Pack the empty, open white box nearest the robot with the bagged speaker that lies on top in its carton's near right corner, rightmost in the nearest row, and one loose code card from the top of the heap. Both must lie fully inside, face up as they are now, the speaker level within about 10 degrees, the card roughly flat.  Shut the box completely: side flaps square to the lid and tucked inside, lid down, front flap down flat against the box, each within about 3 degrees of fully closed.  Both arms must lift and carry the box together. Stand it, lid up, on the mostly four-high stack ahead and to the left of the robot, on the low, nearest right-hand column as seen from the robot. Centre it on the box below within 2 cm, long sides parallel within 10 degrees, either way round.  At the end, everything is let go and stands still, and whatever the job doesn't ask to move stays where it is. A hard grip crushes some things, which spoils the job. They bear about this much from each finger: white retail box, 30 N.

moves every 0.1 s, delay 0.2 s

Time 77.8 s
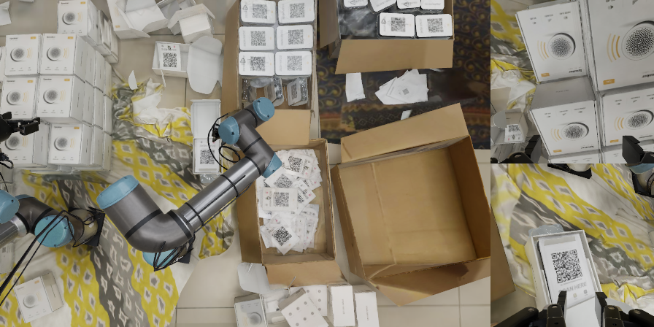C585 R469833313459587471409464521035 L323776313508587548402499518088

R455473587495482473500
R449473584497483474500
R449475575499485477500
R457481558500489482500
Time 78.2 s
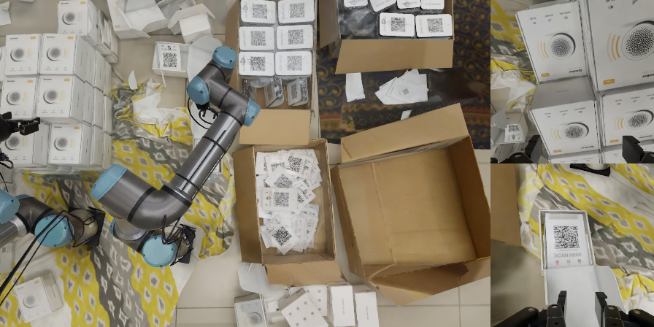C585 R460827331482591463402484509035 L323776313508587548402499518088

R470488538501493488500
R482494522500496493500
R491498511500498496500
R496500505
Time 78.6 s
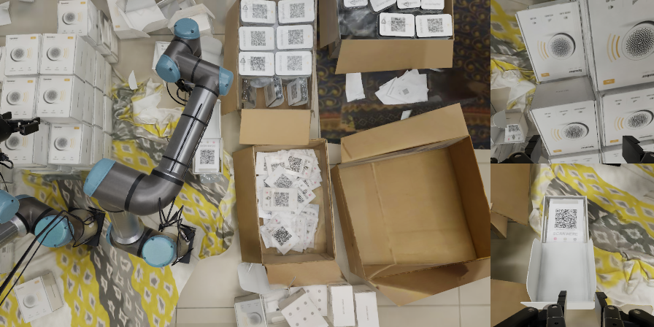C585 R450822344498593463400498500035 L323776313508587548402499518088

R498501502
hold
hold
hold
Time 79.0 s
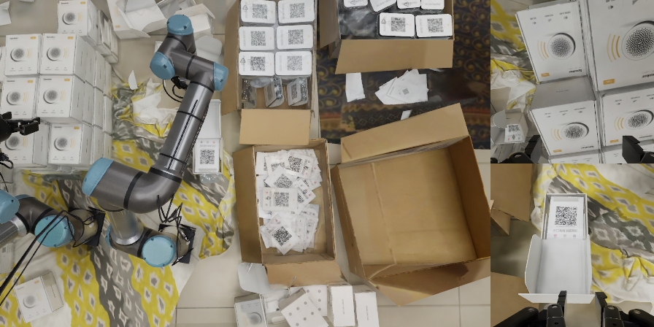C585 R449822345500593462400500499035 L323776313508587548402499518088

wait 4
R502505501498500500500
R504511502497500500500
R506516503495500500500
R507519503494500500500
R507521503493500500500
R507522503493500500500
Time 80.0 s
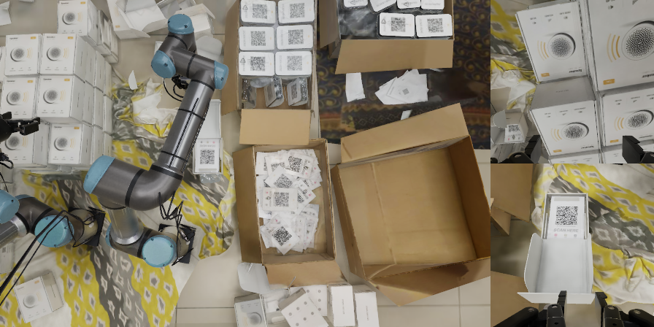C585 R450825346501592460400500499035 L323776313508587548402499518088

R507522503493500500500
R507522503493500500500
R507522503493500500500
R507522503493500500500
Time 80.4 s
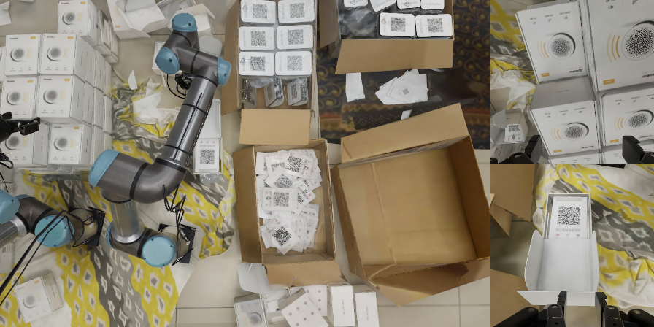C585 R452830347501589454400500499035 L323776313508587548402499518088

R507523503493500501500
R507522502493500501500
R506519499495500500500
R506515495496500500500
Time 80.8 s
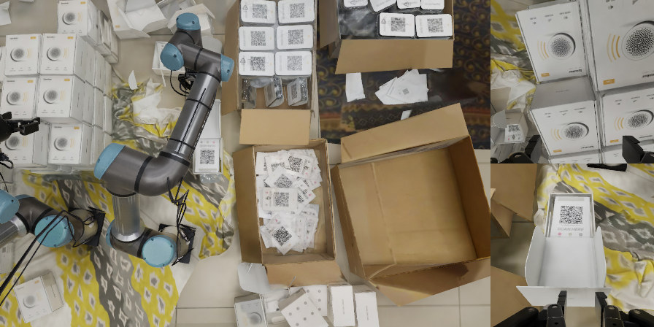C585 R453836348500586449400500499035 L323776313508587548402499518088

R505508491499500500500
R504503487
R503496485502500500500
R502488483504500500500
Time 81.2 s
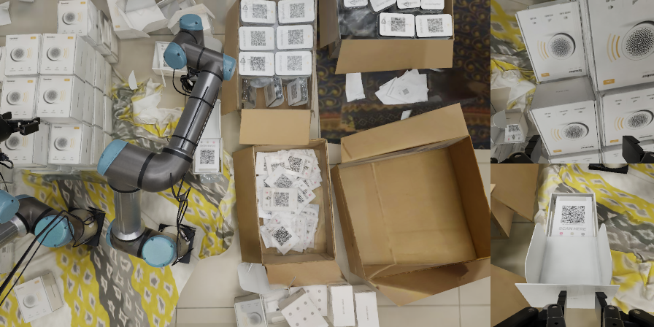C585 R455839346500585447400500499035 L323776313508587548402499518088

R501485483505500500500
R501483483505500500500
R501483483505500500500
R500482482505500500500
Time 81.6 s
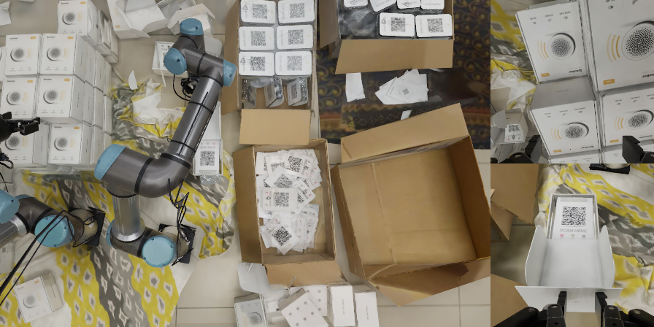C585 R455836342501587450400500499035 L323776313508587548402499518088

R500483481505500500500
R500483481505500500500
R500485483504500500500
R500486483504500500500
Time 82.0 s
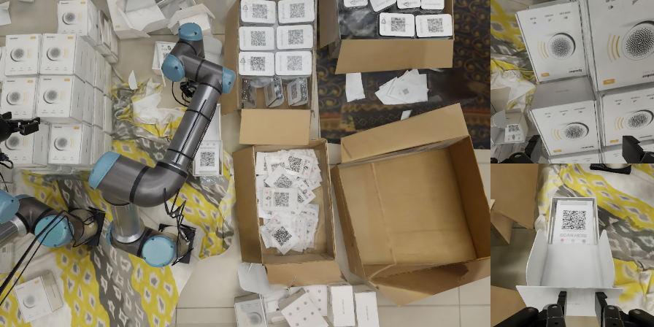C585 R455832338500589454400500498035 L323776313508587548402499518088

R501487482504500500500
R501487481504500500500
R501487480504500500500
R501487479504500500505
